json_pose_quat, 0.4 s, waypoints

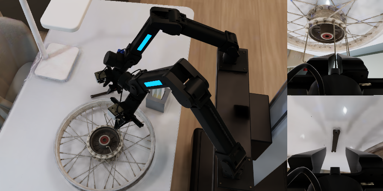R 537 -132 35, 49 29 -82, -51 86 0, 40. L 425 125 176, 44 59 -67, -78 62 3, 1. Camera 246 607 1218, 8 -52 -85, -99 -15 0
{"right": {"position": [0.537, -0.132, 0.035], "rotation": [0.287, -0.252, 0.921, 0.080], "gripper": 0.040}, "left": {"position": [0.425, 0.125, 0.176], "rotation": [0.357, -0.392, 0.827, 0.188], "gripper": 0.001}}

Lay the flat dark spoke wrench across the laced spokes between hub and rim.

{"right": {"position": [0.538, -0.132, 0.035]}, "left": {"position": [0.426, 0.126, 0.170], "rotation": [0.357, -0.394, 0.826, 0.186], "gripper": 0.000}}
